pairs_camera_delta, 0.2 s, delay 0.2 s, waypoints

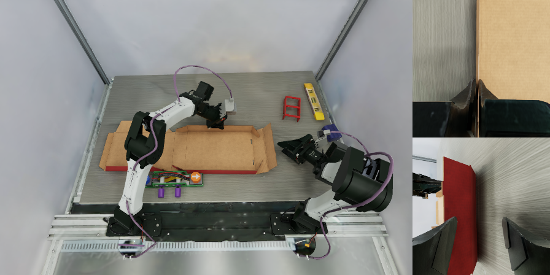R 333 41 894, -52 -53 67, 49 46 74, 59. L 75 -51 954, 77 33 55, -1 86 -51, 3. Camera 853, -2 -50 -87

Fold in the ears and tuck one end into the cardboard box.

R: position x=-6 y=+5 z=-1 rotation rx=-0.2 ry=-1.0 rz=-1.0 grip=-1 | L: position x=+0 y=+0 z=+0 rotation rx=+0.4 ry=+0.5 rz=+0.1 grip=-3
